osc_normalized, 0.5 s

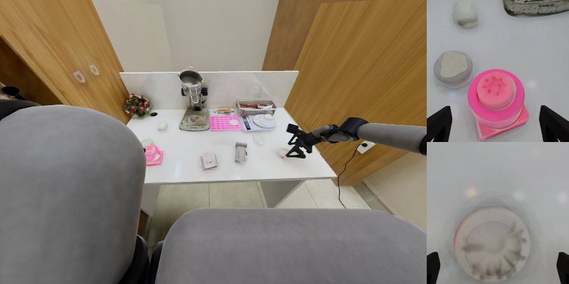R 494 -323 45, 23 40 -89, 88 -47 1, 88. L 400 372 144, 85 -17 -50, -20 -98 0, 66. Base. Camera 67 61 534, 70 0 -72, 0 -100 0

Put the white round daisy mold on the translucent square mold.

[-0.006, 0.037, -0.113, 0.005, 0.007, 0.005, -1.00, 0.000, 0.000, 0.000, 0.000, 0.000, 0.000, -0.51, 0.000, 0.000, 0.000]
